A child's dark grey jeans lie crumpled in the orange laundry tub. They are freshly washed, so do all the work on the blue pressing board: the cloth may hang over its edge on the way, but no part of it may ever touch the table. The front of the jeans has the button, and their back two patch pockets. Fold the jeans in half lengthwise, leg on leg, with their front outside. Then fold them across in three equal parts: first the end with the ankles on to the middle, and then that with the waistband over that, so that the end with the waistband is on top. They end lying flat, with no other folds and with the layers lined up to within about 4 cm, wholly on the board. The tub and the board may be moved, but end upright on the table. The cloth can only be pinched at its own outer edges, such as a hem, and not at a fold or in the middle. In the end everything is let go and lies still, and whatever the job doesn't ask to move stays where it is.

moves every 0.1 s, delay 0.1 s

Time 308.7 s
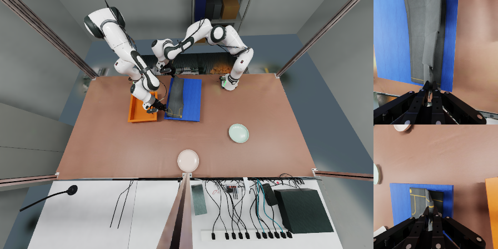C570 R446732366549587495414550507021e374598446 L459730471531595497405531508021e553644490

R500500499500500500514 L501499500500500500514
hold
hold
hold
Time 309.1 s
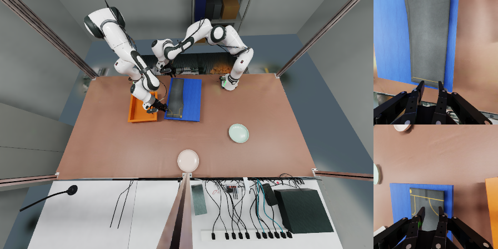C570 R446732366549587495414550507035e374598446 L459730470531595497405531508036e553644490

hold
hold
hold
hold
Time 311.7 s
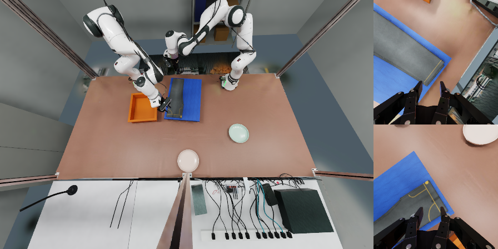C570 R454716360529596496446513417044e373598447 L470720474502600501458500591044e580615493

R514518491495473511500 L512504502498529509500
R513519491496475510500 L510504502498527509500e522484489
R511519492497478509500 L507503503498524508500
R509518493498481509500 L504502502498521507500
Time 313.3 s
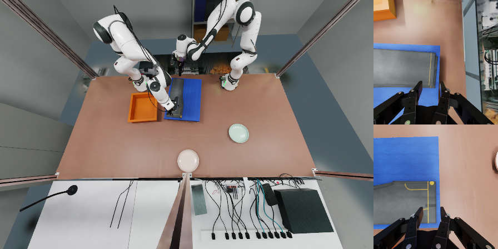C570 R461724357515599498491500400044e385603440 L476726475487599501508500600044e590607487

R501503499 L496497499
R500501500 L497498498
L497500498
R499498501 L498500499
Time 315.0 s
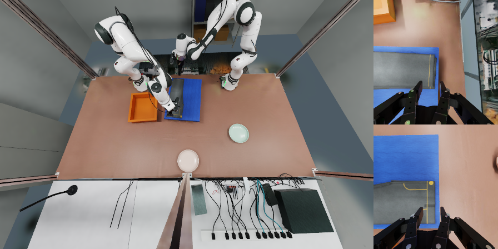C570 R461725356514599499492500400044e386604439 L475725476486599501509500600044e590607486

L499501498
L499501499
hold
hold
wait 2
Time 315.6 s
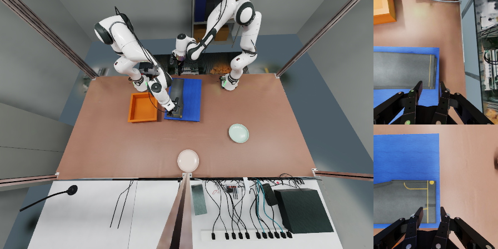C570 R461725357514599499492500400044e386603439 L475725475486599501509500600044e590607487

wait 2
R502513499499500500493 L497512501500499501493
R502525499499500500493 L494525502500499501493
R503535498499500500494 L491534503500499501494
R504539496 L488538504
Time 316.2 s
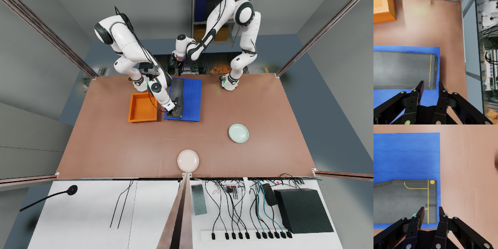C570 R460728358514599498493500400037e387604439 L475729475487599500508501600037e588609488

R505537494 L487534503
R507528494 L488523503
R508523494 L489516504
R508519495501501498500 L490512505502500503500
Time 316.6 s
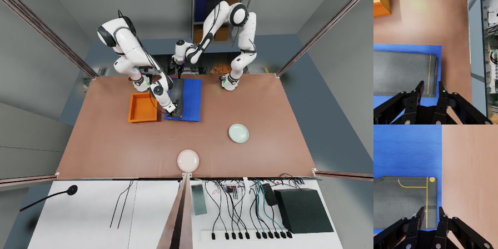C570 R460736358512599498493499400038e390606437 L473738475488599498508503600037e582613492

R508517495 L490510505503500503500
R508517495 L491510505503500503500
R508517494 L491509504503500503500
R508517495 L491509505502500503500
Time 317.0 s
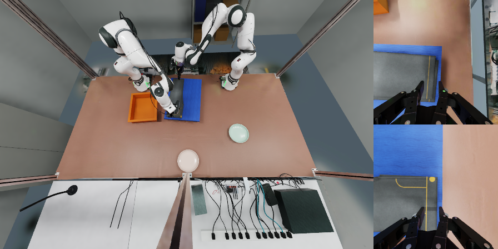C570 R460739358512599498494499400038e391607436 L472741475488599499507502600037e580615494

R508518495 L491509505502500503500
R508516495 L492507505502501503500
R508513495 L493505505502501503500
R508510494 L493502504502501503500
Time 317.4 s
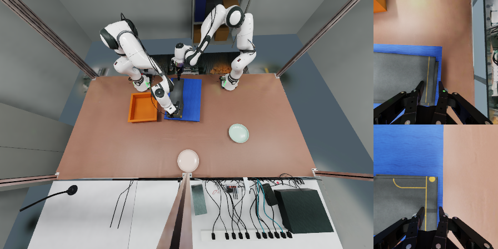C570 R460742358512599498494499400038e392608435 L472744475489599498507503600037e579616495

R508508494 L494500504503500503500
R508507494 L494499504503500503500
R507507494 L494499505503500503500
R506506495 L496499504502501503500
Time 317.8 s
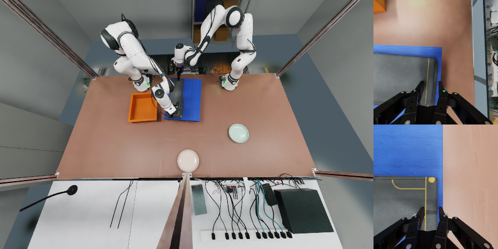C570 R461743357514599499493499400038e393609434 L471744476488599499507502600037e578617495

R504503496500500499462 L497499503501501502462
R503501498500499500462 L500500502501500501462
R500500500500499500462 L501500501501500500464
R498502502501500501479 L502500500500500500480
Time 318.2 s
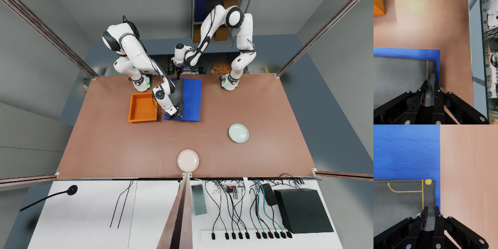C570 R462744356514599498493499400016e394610433 L470744477486599500507501600016e578617495

R498501503501500501488 L502500499500500500488
R498501502501500500488 L502500500500500500488
R498501502501500500488 L502500500500500500488
R498501502
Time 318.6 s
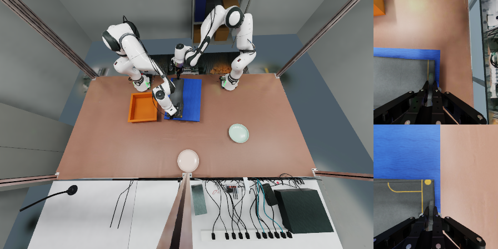C570 R462744356515599498493499400012e394610433 L470744477486599500507501600012e578617495

R498501502
R498501503
R498501503
R498501502
R498501502
R498501502
R498501502
R498501502
R498501502
R498501502
R499500502
R499500502
R499500502
R499500502
R499498502505500500490 L501484501
R499495502510500500490 L501469501
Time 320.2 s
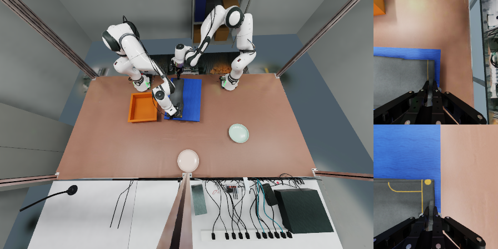C570 R462744356515599500493501400012e394610432 L470744477486599501507500600012e579616494

R499493501513500500490 L501461501
R502491495514500499490 L502453495
R506489491514500498490 L503450490
R508489490512500498490 L503454487
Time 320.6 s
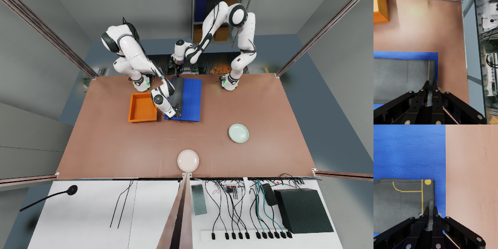C570 R460743359514598516493517402012e394611429 L469733477484599502509500600012e583612491

R509488490513500498490 L502455482499498498490
R509488491514500498490 L500455479498498498490
R509489490513501498490 L499459478498497498490
R508489489513501498490 L497458474498497498490
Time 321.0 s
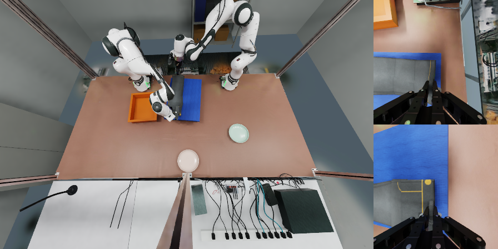C570 R460740360516593532494533406012e394615424 L470721472485599503509498600012e588608486

R507489489513501498490 L496459470499497499490
R507489489512500499490 L496462470499498499490
R507489489513500499490 L495463465501498498490
R507489489514500499490 L495464460502499498490e498499489
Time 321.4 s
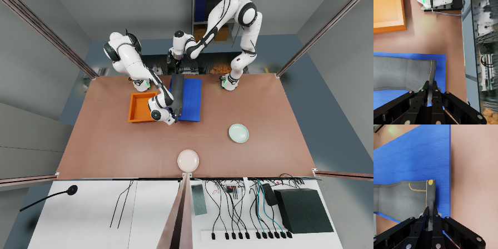C570 R460738359517587546495547412012e395620418 L470711465485599506507495600012e590605481

R507490489513501499490 L494468459502500498490
R507493488508501499490 L493471456503500498490
R506496489503501500490 L492474457505500499490
R506497491 L491477461505499499490
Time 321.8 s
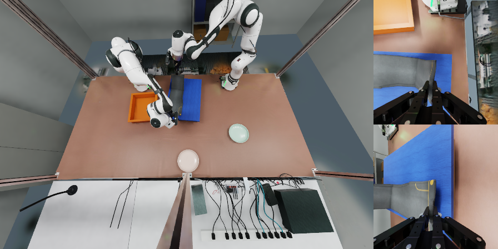C570 R460736358519581556495558419012e395625412 L470704453486599510508491599012e590604477

R506495494 L490482458505499499490
R505494494 L489486456506499499490
R504494494 L488490459505500498490
R502495494 L487498455504500498490
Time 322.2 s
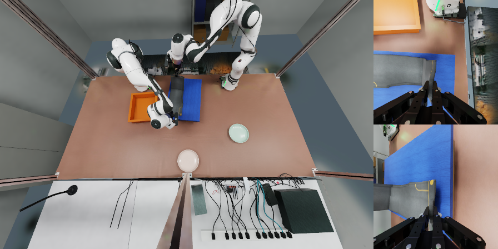C570 R462736358519581556496558419012e396626411 L470699442485597517508483598012e588605473

R501498496 L485504453503500497490
R499500498 L484508456502500497490
R498501499 L484514454503500497490
R498502500 L484518454504500497490
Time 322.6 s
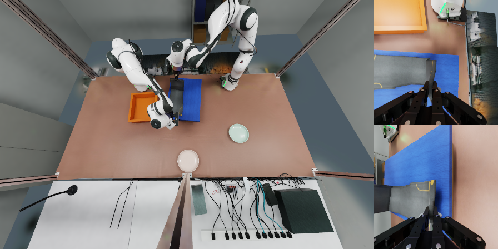C570 R462735357519581555495557418012e396626411 L470699429485596525508476597012e582608469

R498502500 L485519457504500496490
R498502500 L486524457504500496490e452536487
R498501500 L485528458505501496490
R498501500 L486529462504501497490
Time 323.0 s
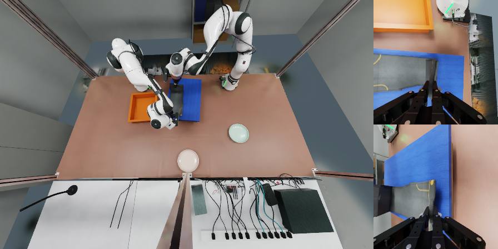C570 R462735357519581556494557418012e396626411 L469704417485594532507469595012e573614465

L486535464505501496490
L487537468506501497490
L488536471507501497490
L490527477505501497490
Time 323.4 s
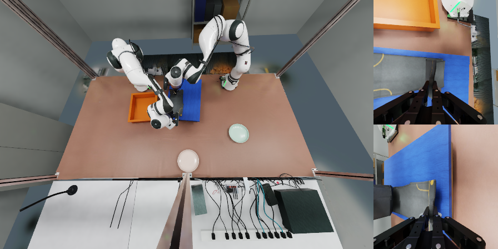C570 R462735357519581555494557418012e396626411 L467714409486591538507462592012e565621459

L491524482503501497490
L491521487501501497490
L491519490
L492518491501501498490
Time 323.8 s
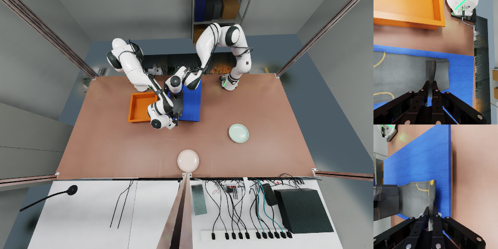C570 R462735357518581555494557418012e396626411 L467720405487590541506460591012e561626456

L493517490
L494516489
L494515489
L494515489
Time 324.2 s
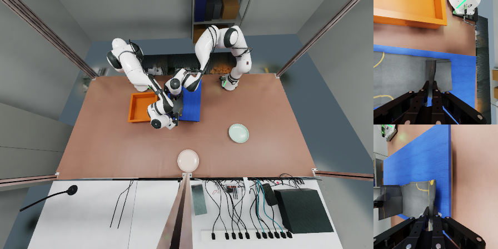C570 R462735357518581555494557418012e396626411 L466723404487590541506459591012e559628454

L495517490501501498490
L495517491
L496516492
L496515492
